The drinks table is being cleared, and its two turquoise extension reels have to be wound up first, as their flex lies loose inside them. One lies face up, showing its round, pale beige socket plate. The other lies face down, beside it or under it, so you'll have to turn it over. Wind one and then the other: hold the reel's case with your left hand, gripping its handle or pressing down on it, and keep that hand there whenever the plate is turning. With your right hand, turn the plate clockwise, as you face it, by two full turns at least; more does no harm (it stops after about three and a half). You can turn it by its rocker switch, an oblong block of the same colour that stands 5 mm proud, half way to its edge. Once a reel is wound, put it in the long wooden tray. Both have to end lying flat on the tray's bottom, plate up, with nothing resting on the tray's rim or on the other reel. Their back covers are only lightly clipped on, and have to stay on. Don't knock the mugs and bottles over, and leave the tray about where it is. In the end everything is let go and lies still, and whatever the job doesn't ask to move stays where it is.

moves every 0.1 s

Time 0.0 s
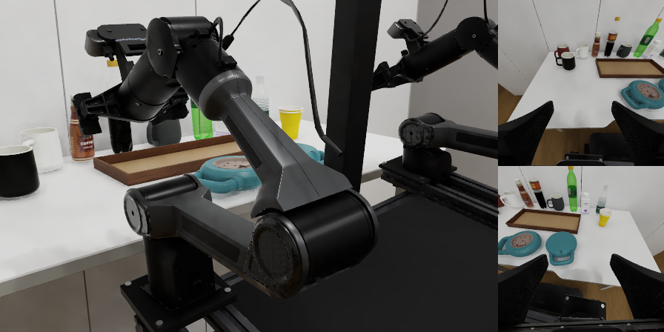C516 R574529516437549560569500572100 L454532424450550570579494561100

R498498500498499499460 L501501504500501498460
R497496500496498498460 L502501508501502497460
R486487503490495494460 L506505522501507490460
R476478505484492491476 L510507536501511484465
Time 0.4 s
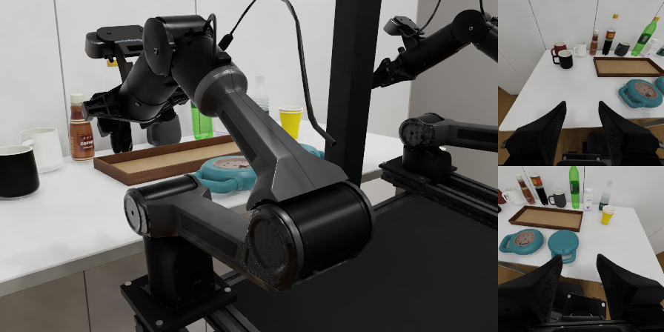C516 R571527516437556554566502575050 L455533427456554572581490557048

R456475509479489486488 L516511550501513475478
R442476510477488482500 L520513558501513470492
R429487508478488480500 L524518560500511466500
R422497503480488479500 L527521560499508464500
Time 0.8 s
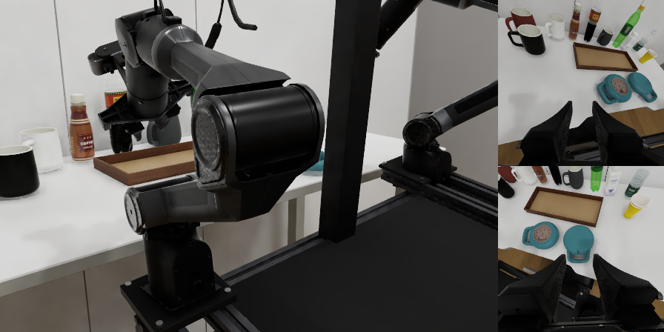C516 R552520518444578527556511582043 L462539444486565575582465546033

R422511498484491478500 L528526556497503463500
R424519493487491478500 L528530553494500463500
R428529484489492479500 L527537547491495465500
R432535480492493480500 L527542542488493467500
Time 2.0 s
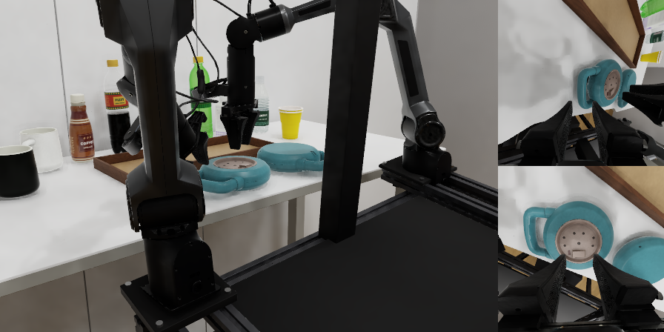C516 R499558496499600499540501592043 L479564468528576559540435565033

R496508496501499497500 L499502500
R498502499 L500502500
L500502500
L500502500
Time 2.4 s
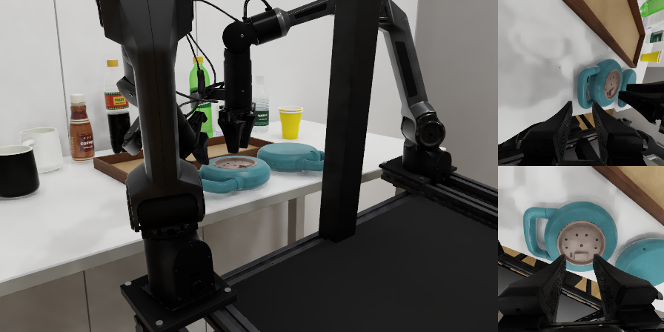C516 R498559496500600499540501592043 L479564468528576559540435565033

L499502501
L499502501
hold
hold
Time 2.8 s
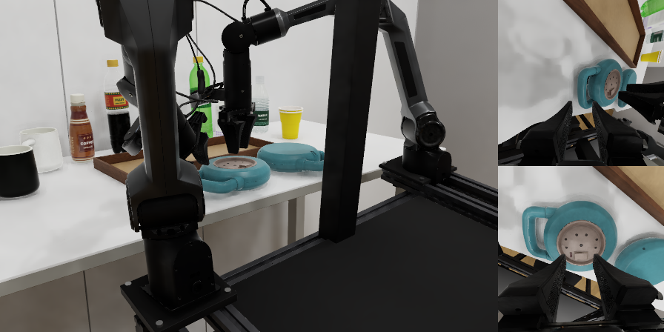C516 R498559496501600500539500592043 L479564468528576559540435565033

hold
hold
hold
hold
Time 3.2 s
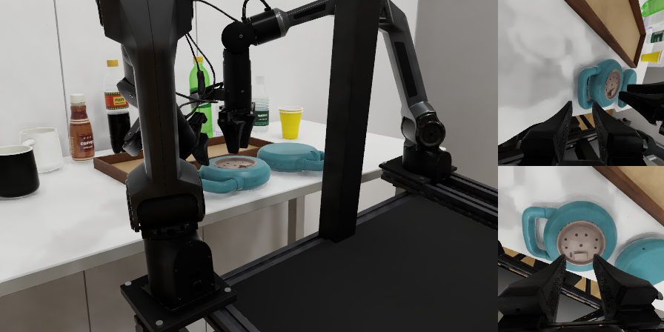C516 R498559496501600500540500592043 L479565468528576559540435565033

hold
L500501501
L501502502
L503507506
L505511510
L507515512
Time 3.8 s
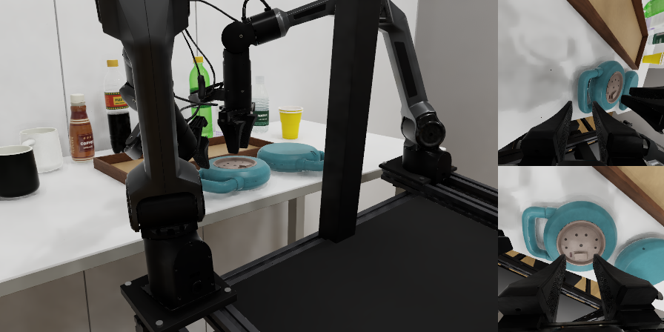C516 R498559496501600500540500592043 L479568470527576558539436566033

L507518513500499501500
R501502500 L507517512
R502505500500501501500 L506516511
R505513499 L506513509
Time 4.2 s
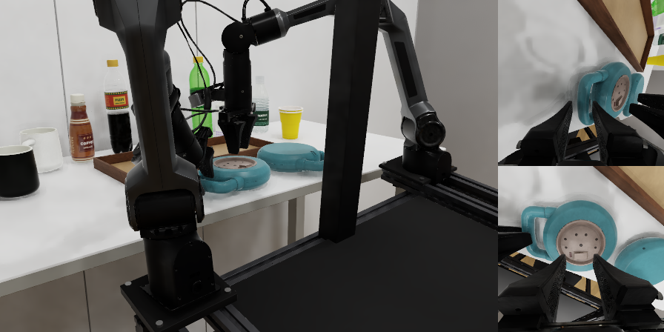C516 R499560496501600500540499592043 L481573474526577559538436567033

R509522499 L506511508
R507525499 L505507505
R504525500 L504504503
R500518500 L504501501500502500466
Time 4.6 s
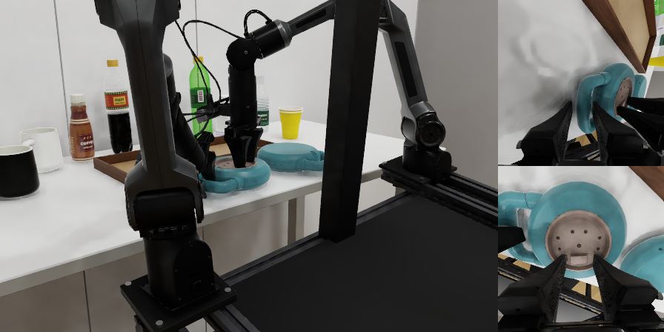C516 R501568496502600500540499592043 L481575476525576559538436567031

R499512500 L503501500500502500466
R499508500500501501472 L503501499499501500472
R499508500500501501472 L503501499499502500472
R500508500500501500484 L503501499499501500472
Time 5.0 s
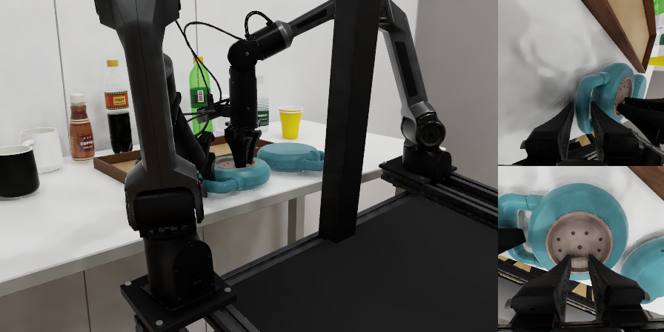C516 R501568495501600500541499591026 L481575476525576559538436566028

R501508500500500500489 L503501499
R501508500500500500489 L502501499
R501508500500500500489 L503501499
R501508500 L503501499
R501508500 L503501499
R501508500 L503501499
R501508500 L503501499
R501508500 L503501499
R501508500 L503501499
R501508500 L503501499
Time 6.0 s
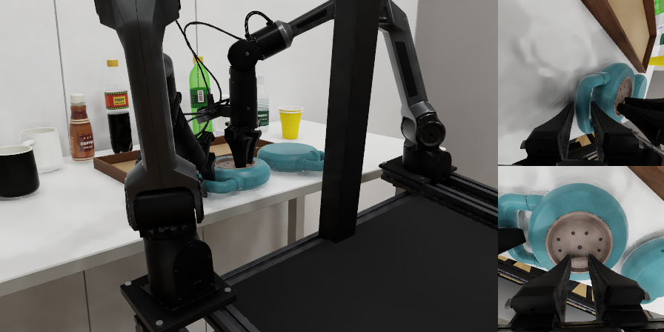C516 R501568495500600500541499591026 L481575476525577559539436566028

R501508500 L503501499
R501508500 L502501499
R501508500 L503501499
R501508500 L503501499
R501508501 L502501499
R501508500 L502501499
R500506497499515500490 L501500500
R498503494498529499490 L500500500500500500490
R496503493498546499490
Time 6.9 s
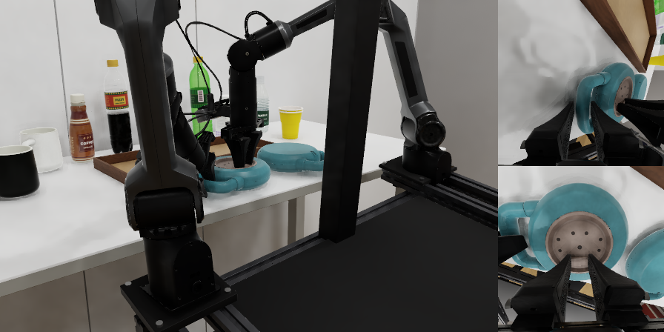C516 R501568495500600500556499583026 L481575476525577559539436566028

R495504492498557499490
R493503493498563499490
R492503494497564500490
R491503497497565500490
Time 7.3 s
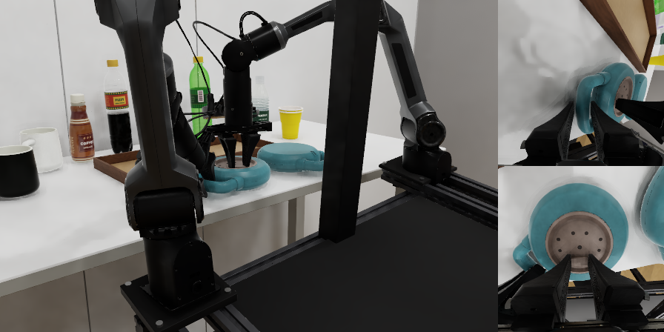C516 R498568492500600500595500532026 L481575476525577559540436566028

R490504499497566500490
R491504500497560499490
R492503502497554499490
R496494501497535500517
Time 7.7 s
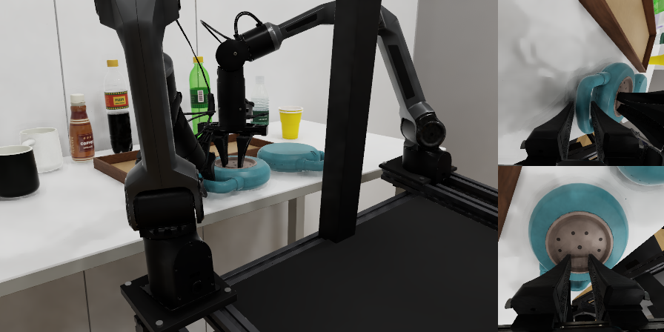C516 R495568492500600500596500471028 L481575476525577559540436566028

R499484499498519501517
R500483499499489501512
R501483500501465500500
R501486501502443500500
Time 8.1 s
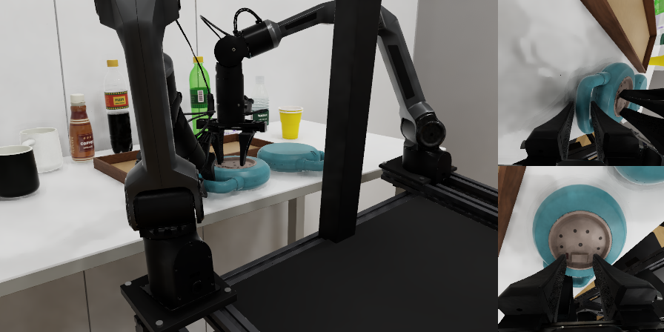C516 R495566492500600499598500482041 L481575476525577559539436566028

R502489501503431500500
R501491501504424502500
R499492501505422503500
R499494501505422504500
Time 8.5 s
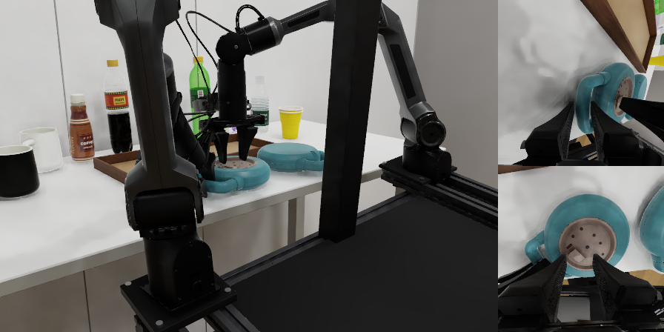C516 R495564493499600502580500560041 L481575476525577559539436566028

R499496501505422504500
R499497501504422506500
R499497501503422507500
R498498502502422507500
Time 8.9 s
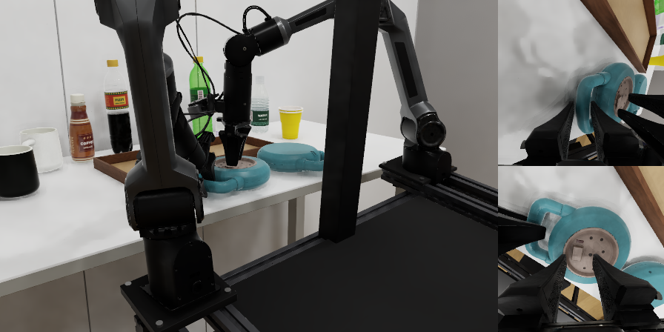C516 R496565493494600501505499600041 L481575476525577559539436566028

R497498501501423507500
R498500502499423505500
R499501501499423503500
R500501500499430502500
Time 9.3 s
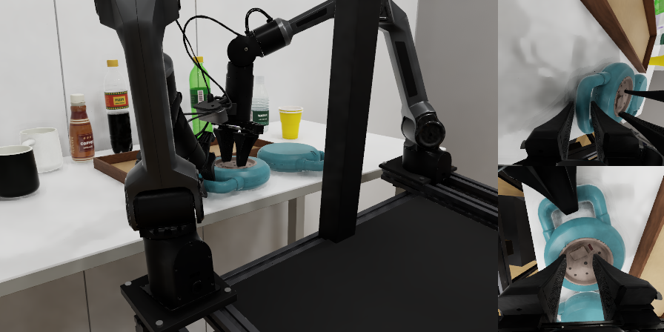C516 R495566494493600493427499568041 L481575476525577559539436566028

R500502500499437502500
R498506501499460502500
R498509501498480501500
R498508501498495501500
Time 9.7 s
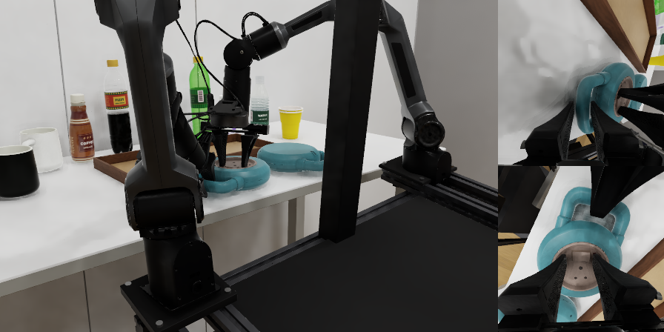C516 R495568493495599490405498530041 L481575476525577559539436566028

R499508501
R499507501499500500472
R499507501499500500472
R498507502499501501484
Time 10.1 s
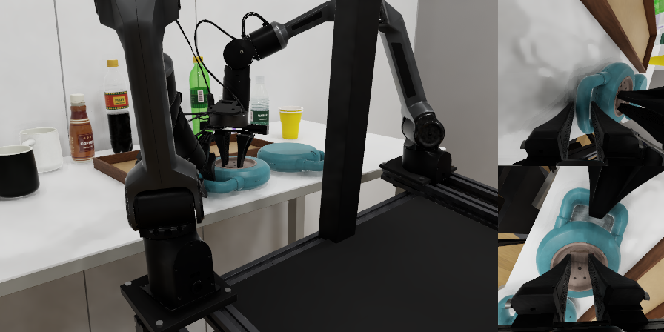C516 R494568493495599490405498530026 L481575476525577559539436566028

R500506503499500500489
R500506502499500500489
R500506502499500499489
R497502503499518500490
R494499504499535501490
R492499506498557501490
